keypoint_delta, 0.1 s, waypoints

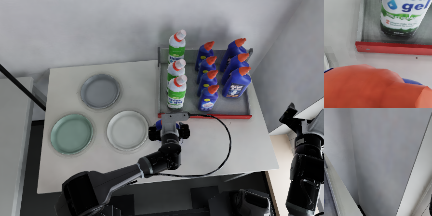R 426 629 244, 40 46 79, 89 0 -45, 93. L 23 829 272, -3 75 66, 100 -2 6, 92. Camera 974, 0 92 39, 100 0 0

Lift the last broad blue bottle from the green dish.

R484507502495499503503500499 L501495499502504497493502494
